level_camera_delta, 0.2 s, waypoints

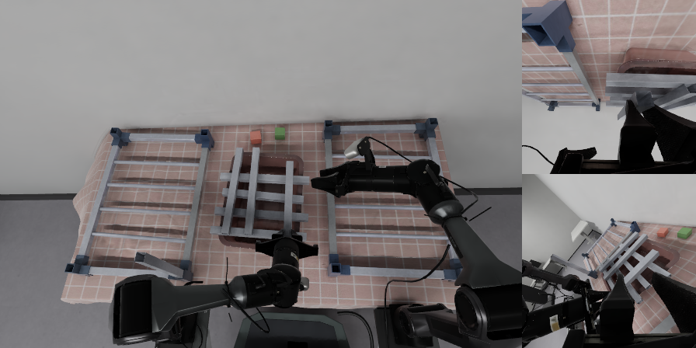R 80 684 302, -88 42 22, 45 61 65, 49. L -4 783 190, 4 77 64, -100 -1 8, 20. Camera 941, -8 90 42, 100 9 0

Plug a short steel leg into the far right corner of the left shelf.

R500500501500500500502 L503488499501501499480
